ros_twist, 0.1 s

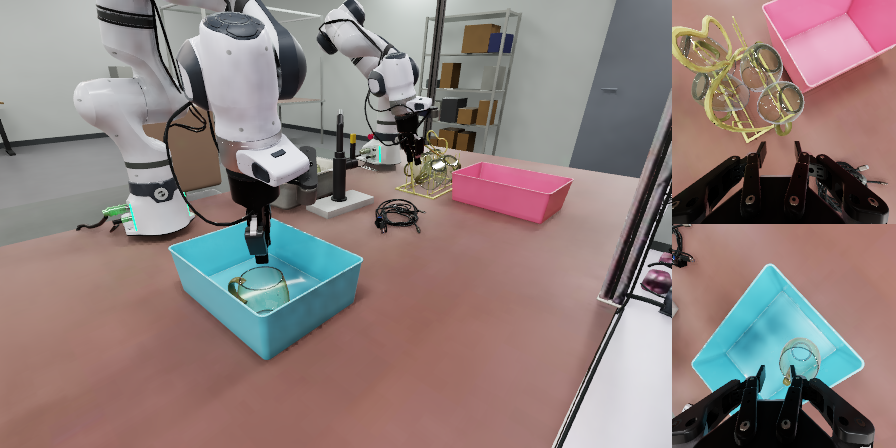R 521 -530 142, -19 15 -97, 75 -62 -24, 43. L 334 236 142, 15 24 -96, 89 -46 2, 46. Camera 990 -823 429, -64 65 -40, 71 70 1

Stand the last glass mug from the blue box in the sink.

right_twist: {linear: {x: 0.000, y: 0.000, z: 0.000}, angular: {x: 0.00, y: 0.00, z: 0.00}}
right_gripper: {position: 0.044}
left_twist: {linear: {x: 0.000, y: 0.000, z: 0.000}, angular: {x: 0.00, y: 0.00, z: 0.00}}
left_gripper: {position: 0.046}
